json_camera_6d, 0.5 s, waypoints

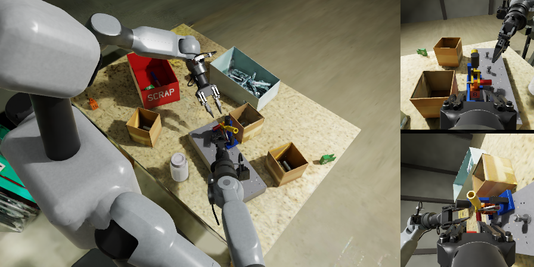R 73 1 1121, -3 -60 80, 14 79 60, 27. L 67 -83 1211, 43 90 8, -85 43 -31, 38. Camera 1045, 0 -61 -79
{"right": {"position": [0.073, 0.001, 1.121], "rotation": [0.989, -0.133, -0.059, 0.142, 0.789, 0.598], "gripper": 0.027}, "left": {"position": [0.067, -0.083, 1.211], "rotation": [0.313, -0.063, -0.948, -0.848, 0.430, -0.309], "gripper": 0.038}}

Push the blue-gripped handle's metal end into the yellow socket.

{"right": {"position": [0.070, 0.001, 1.119], "rotation": [0.989, -0.135, -0.055, 0.141, 0.788, 0.599], "gripper": 0.028}, "left": {"position": [-0.085, -0.190, 1.279], "rotation": [0.545, 0.227, -0.807, -0.801, 0.424, -0.422], "gripper": 0.039}}
